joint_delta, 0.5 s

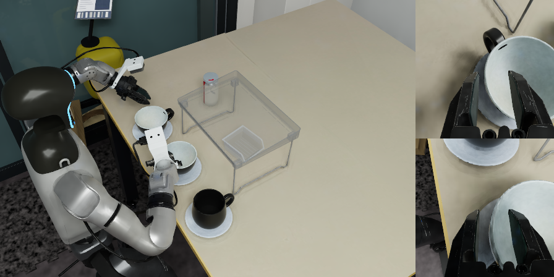R joints -37 -39 45 -22 35 40 20, 269 35 64, 31 80 -52, 95 -27 14, 27. L joints -19 72 -4 4 -59 49 -38, 324 242 100, 63 -49 -60, -48 -86 20, 27. Camera -50 -730 1020, 36 58 -73, 85 -52 1

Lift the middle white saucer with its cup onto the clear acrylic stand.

R486428421408590575505501 L675480636255466427637501
